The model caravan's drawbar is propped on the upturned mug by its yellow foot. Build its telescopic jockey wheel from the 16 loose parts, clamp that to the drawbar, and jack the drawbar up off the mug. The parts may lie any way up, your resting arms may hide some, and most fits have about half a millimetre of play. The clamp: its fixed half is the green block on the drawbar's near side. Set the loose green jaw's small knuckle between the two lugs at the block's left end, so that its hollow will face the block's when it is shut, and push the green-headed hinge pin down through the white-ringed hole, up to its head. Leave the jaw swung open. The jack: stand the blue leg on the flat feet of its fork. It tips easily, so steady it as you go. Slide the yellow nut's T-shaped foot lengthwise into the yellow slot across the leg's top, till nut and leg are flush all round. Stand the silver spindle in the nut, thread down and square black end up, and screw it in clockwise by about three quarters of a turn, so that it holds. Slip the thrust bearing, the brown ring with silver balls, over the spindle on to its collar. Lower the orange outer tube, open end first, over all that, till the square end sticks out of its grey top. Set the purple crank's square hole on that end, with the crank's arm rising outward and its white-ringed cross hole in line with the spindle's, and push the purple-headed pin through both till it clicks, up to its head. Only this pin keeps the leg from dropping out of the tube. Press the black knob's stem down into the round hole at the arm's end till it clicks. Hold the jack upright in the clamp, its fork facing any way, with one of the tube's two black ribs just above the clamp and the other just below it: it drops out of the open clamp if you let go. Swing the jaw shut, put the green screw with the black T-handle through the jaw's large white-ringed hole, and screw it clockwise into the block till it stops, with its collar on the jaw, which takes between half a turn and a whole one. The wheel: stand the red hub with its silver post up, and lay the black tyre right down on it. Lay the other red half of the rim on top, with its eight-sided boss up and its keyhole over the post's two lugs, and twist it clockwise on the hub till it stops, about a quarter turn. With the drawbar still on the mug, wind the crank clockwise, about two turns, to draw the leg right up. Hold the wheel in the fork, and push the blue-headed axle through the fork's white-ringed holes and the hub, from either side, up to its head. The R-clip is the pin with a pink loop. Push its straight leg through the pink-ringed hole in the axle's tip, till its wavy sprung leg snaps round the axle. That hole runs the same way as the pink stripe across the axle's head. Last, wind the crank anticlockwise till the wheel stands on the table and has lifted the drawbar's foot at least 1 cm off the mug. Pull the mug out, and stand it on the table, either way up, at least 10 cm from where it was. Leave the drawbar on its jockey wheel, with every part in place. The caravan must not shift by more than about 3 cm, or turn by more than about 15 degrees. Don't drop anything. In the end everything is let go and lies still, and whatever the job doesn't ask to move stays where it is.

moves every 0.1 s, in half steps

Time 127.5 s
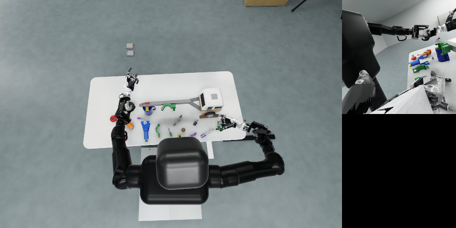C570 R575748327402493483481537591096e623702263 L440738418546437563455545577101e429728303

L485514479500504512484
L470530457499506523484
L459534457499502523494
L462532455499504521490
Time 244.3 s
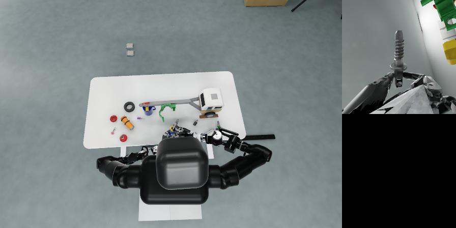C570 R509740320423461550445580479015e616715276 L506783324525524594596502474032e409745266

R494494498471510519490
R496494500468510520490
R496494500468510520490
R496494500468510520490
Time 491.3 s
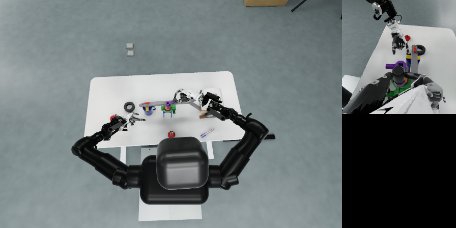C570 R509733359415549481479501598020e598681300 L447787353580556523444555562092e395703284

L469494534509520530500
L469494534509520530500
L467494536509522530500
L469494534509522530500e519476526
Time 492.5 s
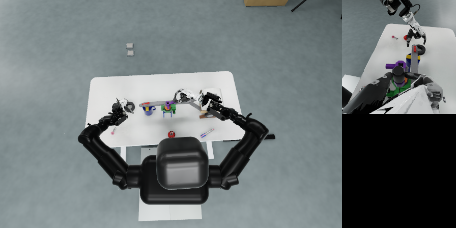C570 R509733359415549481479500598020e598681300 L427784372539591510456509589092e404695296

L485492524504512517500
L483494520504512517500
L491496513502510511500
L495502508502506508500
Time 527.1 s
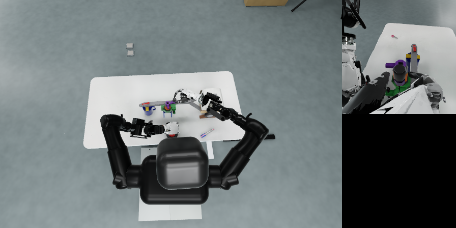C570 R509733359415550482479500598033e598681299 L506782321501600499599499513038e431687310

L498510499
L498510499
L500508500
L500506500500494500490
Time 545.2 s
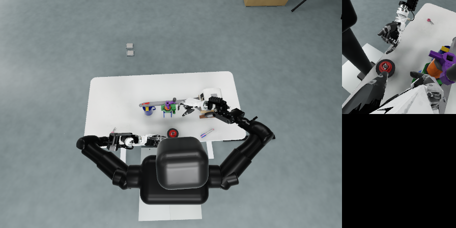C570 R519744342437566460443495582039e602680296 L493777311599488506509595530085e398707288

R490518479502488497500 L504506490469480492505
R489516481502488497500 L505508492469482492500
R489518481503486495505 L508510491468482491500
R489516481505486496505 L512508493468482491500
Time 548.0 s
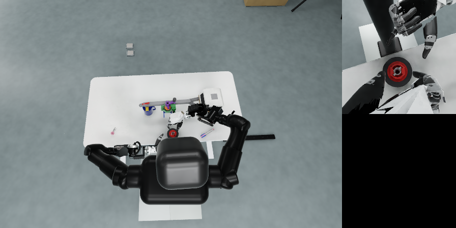C570 R509772324484584448404498527047e583691310 L499787310551535579576524440091e400725280

R501524510504488498500 L502508497471486489500
R500522512504490498500 L502508497476488489500
R501516510504492498500e490520505 L502508497479490492500
R500508504e497516501 L502506497489494495500
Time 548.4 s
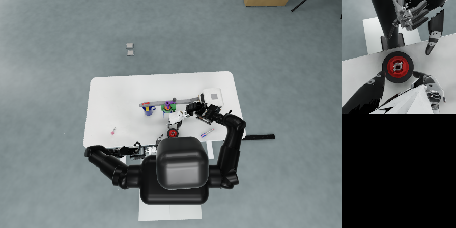C570 R509776327489586450402499520047e580694311 L499788310547544577582510444091e400727279

R501510503498498499500 L502504497490496496500
R501510506501496498500 L501504498489494495500
R500512507503496499500 L501504498487494494500e499512483
R500510507503494499500 L502504497487494494500e497514482
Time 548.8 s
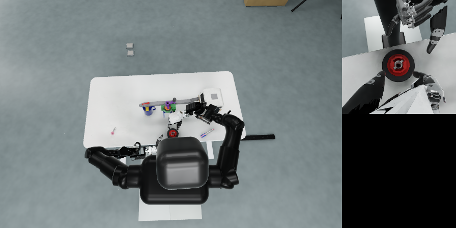C570 R509778328491586450401499517047e579696311 L499788310546547575585503447091e400728277

R501512506 L500508496486494496500
R500506504 L502506494492496497500
L502504497
L502502497
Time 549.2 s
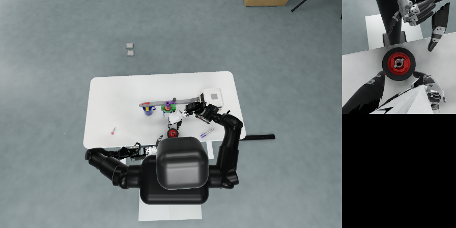C570 R510779328492586450401499516047e578697312 L499788310544550574586499449091e400729276

hold
hold
R499512494 L507508507
R499524487 L513514518
R498532480 L517516522
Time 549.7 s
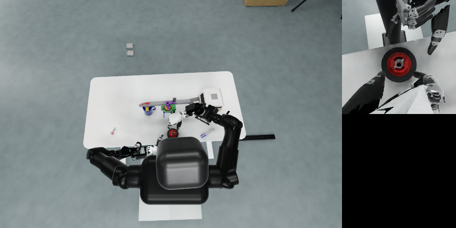C570 R510781328492587451401499516047e578698312 L500790312544550574586499449091e401730277

R498530480 L518514521
R499518487 L513508513
R498514489501498498500 L510506511
R498516489 L510508511e508516495
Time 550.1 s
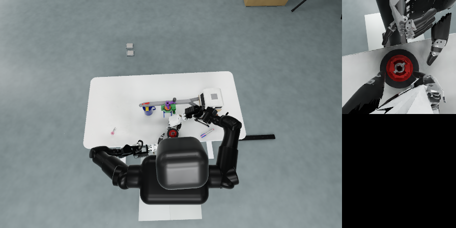C570 R509786325492587451401500515047e578700312 L503792315544550574586499449091e403733279

R499516487 L511508512e509516494
R499512490 L508512505
R500510493 L507510504
R499510494 L507508507
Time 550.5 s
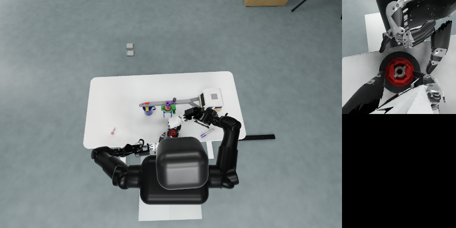C570 R509788323493587451401500515047e578702312 L504793317544550574586499449091e405735278

R499510494 L507506507
R499510494 L508504510
R499506497 L506502506498502499487
L503500502498502499487e502506494
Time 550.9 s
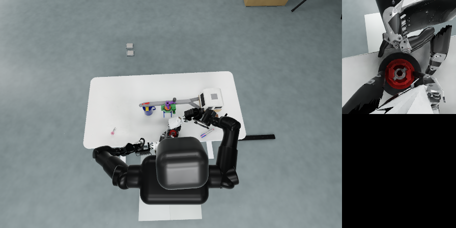C570 R509790322493587451401500515047e577703312 L505795319545550574586499449089e406736279

L502500501500500500493e501506491
L500504496
L500504496
hold
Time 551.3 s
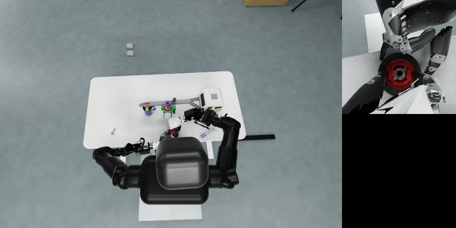C570 R509790322493587451401500515047e577703312 L505794319545550574586499449082e406736278

L501502498500502500460
L501502498500502500460
L501502498500500500460
L501502498499500502460
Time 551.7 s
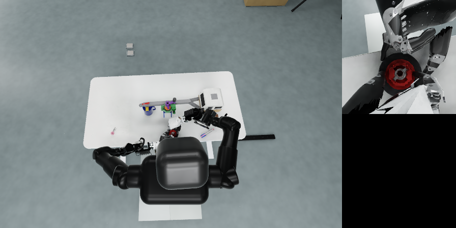C570 R509790322493587451401500515047e577703312 L505794319545550574586499449077e406736278

L502502497499500502460
hold
hold
hold
hold
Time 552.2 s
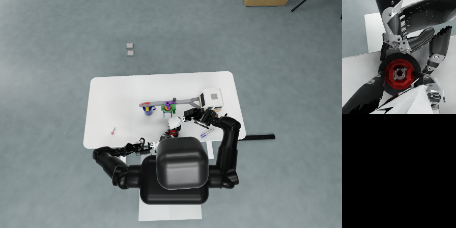C570 R509790322493587451401500515048e577703312 L505794319545550574586499449077e406736278

R500500500500500500460
R500500500500500500460
R501500498498500499466
R501500498498500499466
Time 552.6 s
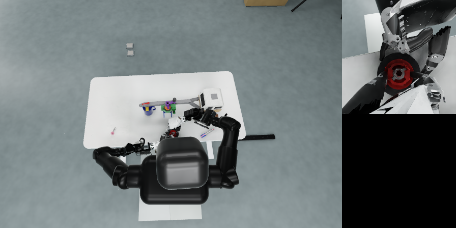C570 R509789322492587451401500515038e578703311 L505794319545550574586499449077e406736278

R500500500500500500466
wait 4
R500500500500514500490
R500500500500530500490
R503502499500536500490
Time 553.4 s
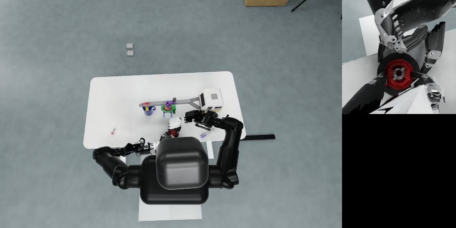C570 R509790322486587452404500528038e581702310 L505794319545550574586499449077e406736278

R503502499499536502490
R503500499499534502490
R503500499500536500490
R501502498500536500490
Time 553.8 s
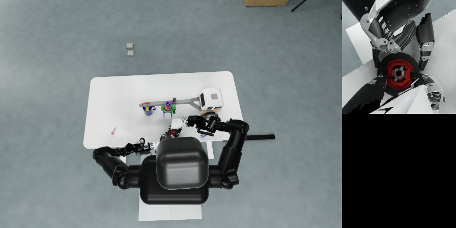C570 R509790321475587457414500551038e588702308 L505794319545550574586499449077e406736278

R501502498500534500490
R501502498499534502490
R500500500499536502490
R501502498498536499490
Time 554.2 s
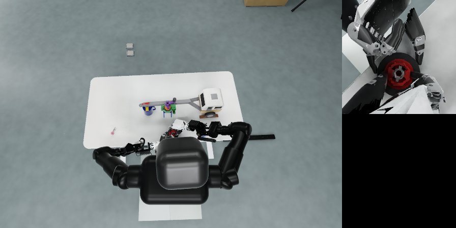C570 R508790320465587465430500571038e591704306 L505794319545550574586499449077e406736278

R501502498500534500490
R501502498499534502490
R501502498499536502490
R500502500500536500490
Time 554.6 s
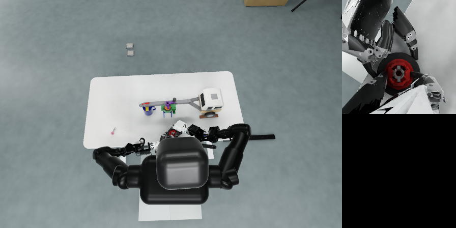C570 R508789320457587474447499585038e592707305 L505794319545550574586499449077e406736278

R498502499498534499490
R498502499498520499490
R498502499500506500490
hold
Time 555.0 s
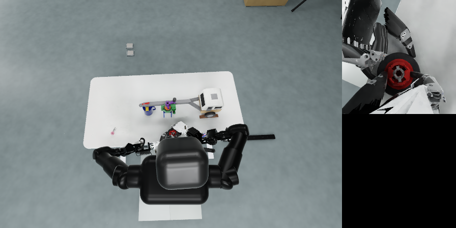C570 R507790320454587480460500592038e591710305 L505794319545550574586499449077e406736278

hold
hold
R500500500499500502524
R500500500499500502524
R500502500500500500520
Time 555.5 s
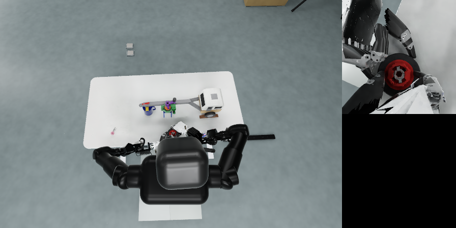C570 R507790319454586480460500592050e591710305 L505794319545550574586499449077e406736278

R502502501500502500506
hold
hold
hold
R499494502
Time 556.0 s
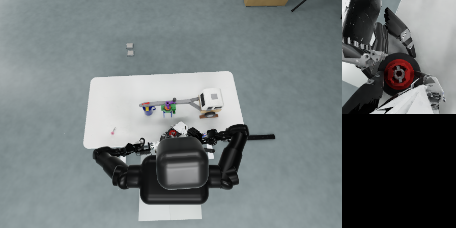C570 R507790319454586480461500592052e591710305 L505794319545550574586499449077e406736278

R499488502
R499490502500484500500
R502496501501470498500e502466504
R506498509501468498500e501466506
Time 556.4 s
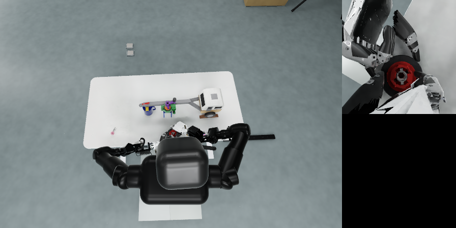C570 R507789318457586473448501585052e592706305 L505794319545550574586499449077e406736278

R501494513503468499500
R504498512503468499500
R505498508503466499500
R505498508501466498500
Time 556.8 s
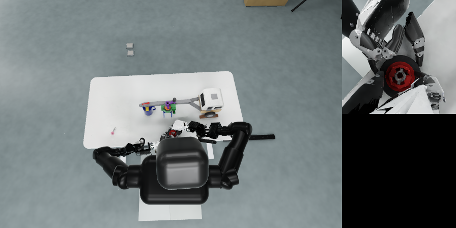C570 R508788319465586464428500570052e591702306 L505794319545550574586499449077e406736278

R502498508500468500500
R500498507502468501500
R500500504501466498500
R500500504501466498500
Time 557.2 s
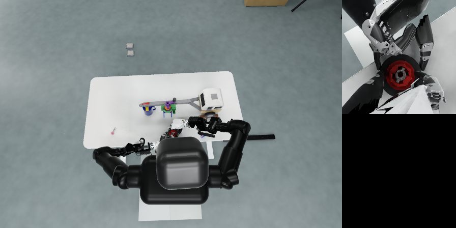C570 R509788320475586456413500550052e588701308 L505794319545550574586499449077e406736278

R498498506502466501500
R500500504500466500500
R498500503501466498500
R495498504501466498500
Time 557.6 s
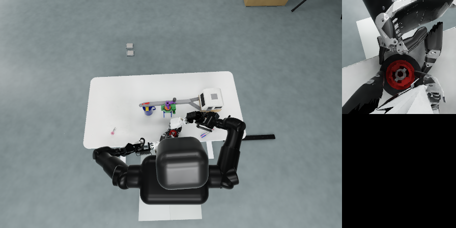C570 R509788321485586452405500530052e583701310 L505794319545550574586499449077e406736278

R496498502500464500500
R498502503500480500496
R495504504
R497506501
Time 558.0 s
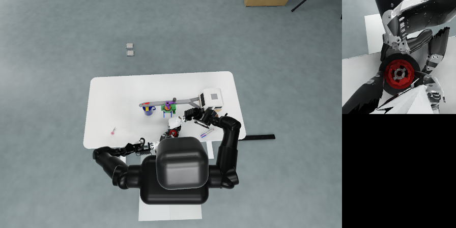C570 R509789322492586450401500515052e577702312 L505794319545550574586499449077e406736278

R498508499
R500504500500500500460
R500502500500500500460
R500500500500500500464
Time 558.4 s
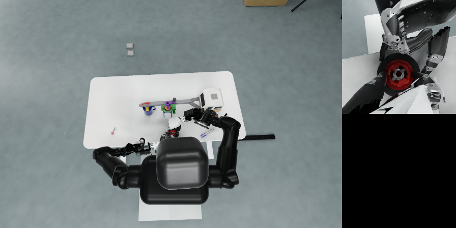C570 R509789322492586450401500515040e577702312 L505794319545550574586499449077e406737278

R502500501500500500464
R502500501500500500464
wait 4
R500500500500514500490
R500502500500528500490
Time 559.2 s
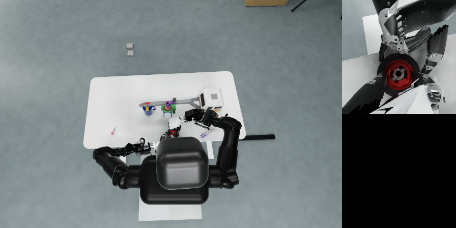C570 R509790322489586451402500521040e579702311 L505794319545550574586499449077e406737278

R502502501500536500490
R502500501500536500490
R501500498500536500490
R501500498500534500490
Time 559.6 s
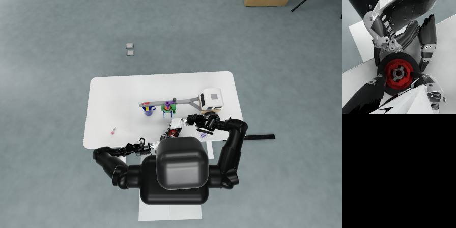C570 R509790321479587455410500543039e585701309 L505794319545550574586499449077e406737278

R501500498500534500490
R501500498500534500490
R501500498500536500490
R499500497499536502490
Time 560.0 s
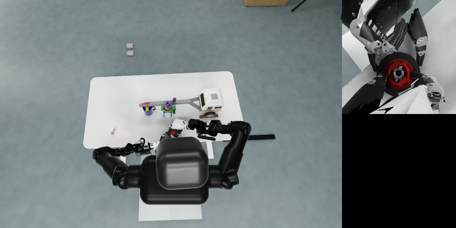C570 R509790321468587462423500564039e590702307 L505794319545550574586499449077e406737278

R499500497499534502490
R499500497500534500490
R499500497500536500490
R498500496499534502490
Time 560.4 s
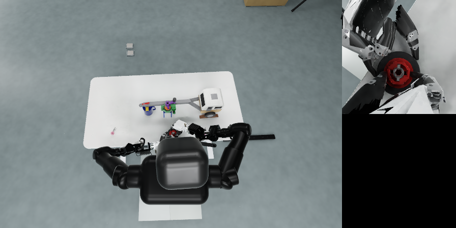C570 R508790321459587473445499583038e592706305 L505794319545550574586499449077e406737278

R496500495499534502490
R496500495497534501490
R494500494497518501490
R493500493
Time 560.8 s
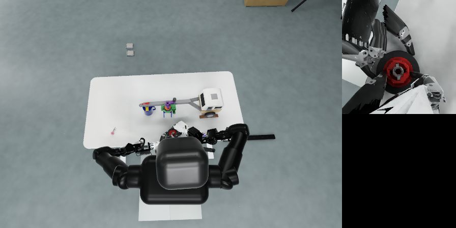C570 R508790321455587481461500592038e590708306 L505794319545550574586499449077e406736278

R494500494
R494500494
R494500494
R494500494
R494500494
R494500494
R494500494
R494500494
R494500494
R494500494
R494500494
R494500494499516502490
R494500494499532502490
R492498495501516498490
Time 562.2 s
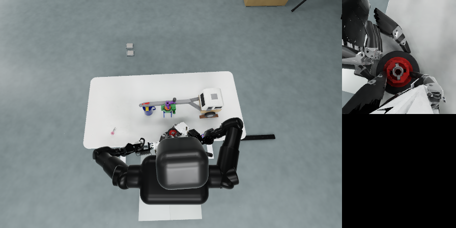C570 R508790321450586487475500597038e580701311 L505795319544551574586499449075e406736278

R487496494503496495490 L502498501501500498460
R493500493 L502496501501502498460
R494500491 L502496501501502498460
R494500491 L503496499
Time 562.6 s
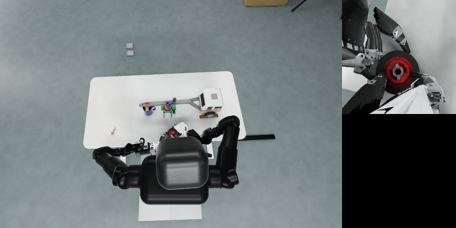C570 R508790321452587488475499597038e576698312 L505795319545550574586499449075e406736278

R493500493 L503496499
R494500491 L503496499
R494500491 L503496499
R494500491 L503496499
R494500491 L503496499
R494500491 L503496499
R494500491 L503496499
R494500491 L503496499
R496500495 L503496499500500500514
R498500499 L503496499500500500514
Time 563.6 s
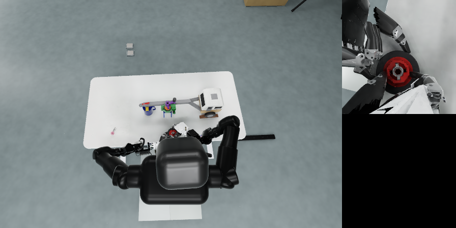C570 R508790320452587488474499597037e576698312 L505795319544551574586499449076e406736278

L503496499499500497523
L503494502500500496516
L505492503501500498507
L505490503
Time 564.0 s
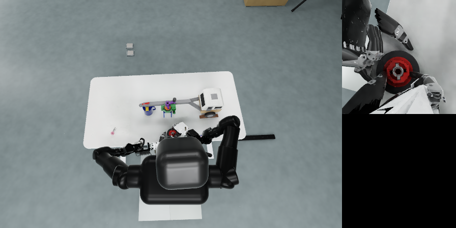C570 R507790320452587487473500596037e576698312 L505796318544552573586500449092e406737278

L505490503
L504490505
L497482493
L490474482
